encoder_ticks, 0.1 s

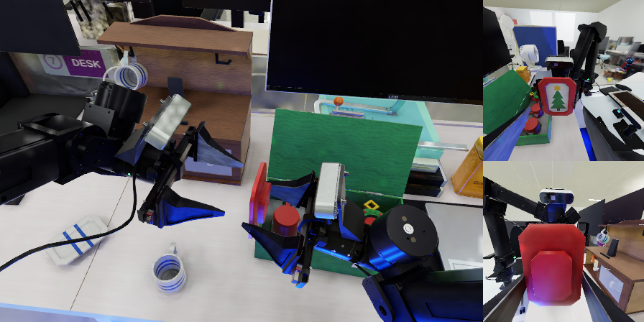R joints 32 96 30 83 -48 12, 256 4 228, 15 97 21, 99 -16 1, 70. L joints -16 87 64 -24 79 46, 263 51 259, -15 -98 -14, -99 15 0, 85. Camera -17 -6 607, 68 8 -72, 12 -99 0
2409,3139,2394,2996,1498,2188,70,1862,3036,2776,1770,2951,2576,85

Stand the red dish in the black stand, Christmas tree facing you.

2409,3139,2394,2996,1498,2188,59,1859,3034,2774,1782,2950,2570,86
